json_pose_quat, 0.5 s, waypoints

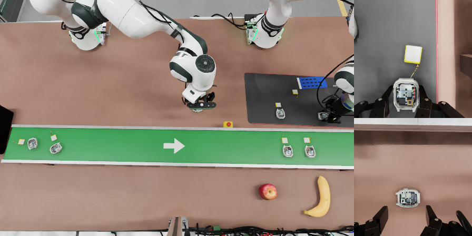R 432 113 76, 0 0 -100, 2 -100 0, 64. L 485 769 16, 0 0 -100, 99 -10 0, 42. Camera 859 22 1055, -33 -1 -94, 0 100 -2
{"right": {"position": [0.432, 0.113, 0.076], "rotation": [0.001, 1.000, 0.010, -0.002], "gripper": 0.064}, "left": {"position": [0.485, 0.769, 0.016], "rotation": [0.001, 0.742, 0.671, 0.001], "gripper": 0.042}}

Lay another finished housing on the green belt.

{"right": {"gripper": 0.065}, "left": {"position": [0.483, 0.768, 0.018], "rotation": [-0.002, 0.742, 0.671, -0.002], "gripper": 0.001}}
